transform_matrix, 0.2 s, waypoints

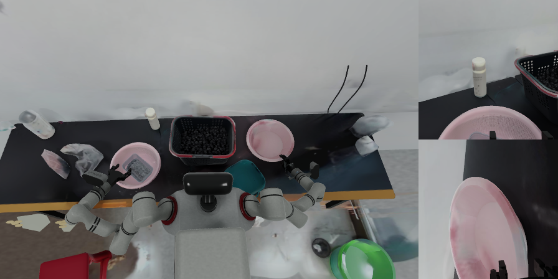R 348 -458 77, 79 24 -56, -53 -18 -83, 43. L 248 421 281, 78 -31 -54, -38 -92 -3, 63. Camera -191 9 1435, 45 -2 -89, -4 -100 0
right matrix: 0.302 -0.532 0.791 0.348 -0.953 -0.179 0.244 -0.458 0.012 -0.828 -0.561 0.077; gripper: 0.043
left matrix: 0.494 -0.383 0.781 0.248 -0.231 -0.923 -0.307 0.421 0.838 -0.028 -0.544 0.281; gripper: 0.063

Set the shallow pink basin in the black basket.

right matrix: 0.302 -0.530 0.792 0.358 -0.953 -0.177 0.245 -0.454 0.010 -0.829 -0.559 0.069
